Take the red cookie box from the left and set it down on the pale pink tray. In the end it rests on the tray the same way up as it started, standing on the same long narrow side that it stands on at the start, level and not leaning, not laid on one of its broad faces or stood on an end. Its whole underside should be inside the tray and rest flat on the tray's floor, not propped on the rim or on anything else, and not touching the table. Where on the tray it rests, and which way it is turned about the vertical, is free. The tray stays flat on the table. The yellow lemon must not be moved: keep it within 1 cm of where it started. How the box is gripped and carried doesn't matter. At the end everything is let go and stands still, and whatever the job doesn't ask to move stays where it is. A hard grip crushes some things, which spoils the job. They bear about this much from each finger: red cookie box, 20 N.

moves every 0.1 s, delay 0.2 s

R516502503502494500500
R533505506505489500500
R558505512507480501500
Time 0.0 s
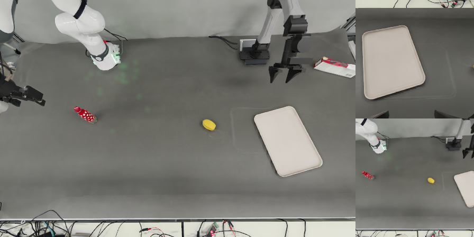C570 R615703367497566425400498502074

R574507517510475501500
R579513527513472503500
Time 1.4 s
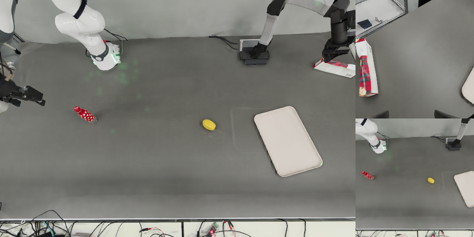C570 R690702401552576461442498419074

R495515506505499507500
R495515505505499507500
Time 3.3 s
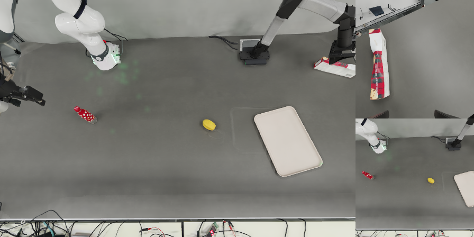C570 R709716408552581473454500411074

R564524526501494489500
R556524526501495491500
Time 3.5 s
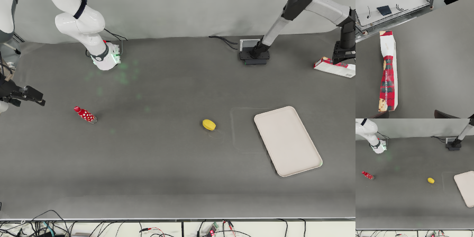C570 R719722412555580477460501408074

R542518521501497493500
R532513516501498494500
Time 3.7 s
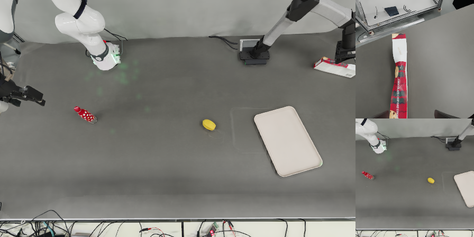C570 R726726416557580480464502407074

R523504507501501494500
R517498501501502494500
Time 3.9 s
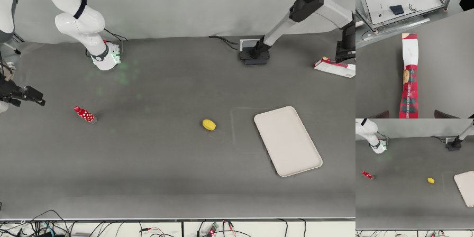C570 R732732422558580483468503405074

R514496498500503494500
R512497498500503494500
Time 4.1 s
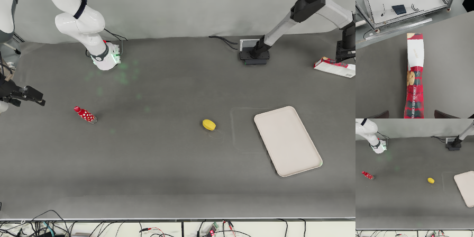C570 R734733423558580484469504405074

R511498498501502495500
R510499499501502496500
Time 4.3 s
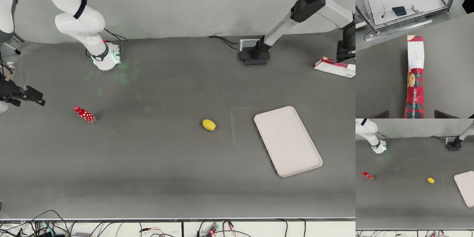C570 R735733423559579484469504405074

R507500499501502497500
R505501499
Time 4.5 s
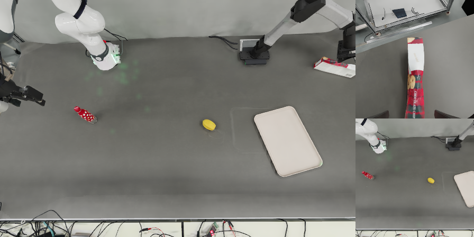C570 R735732423560578484469504405074

R503501499
hold
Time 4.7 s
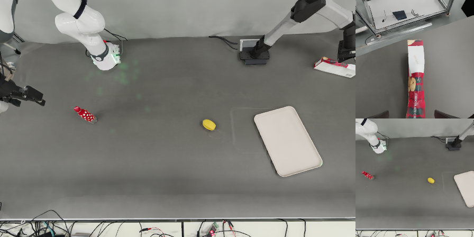C570 R737732423561577484468505405074

hold
hold
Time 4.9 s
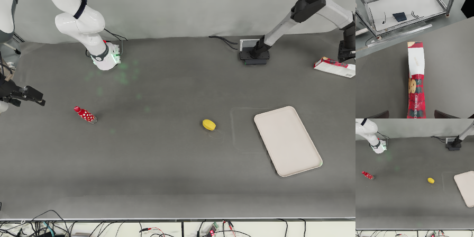C570 R737732422562576483467506406074

hold
hold
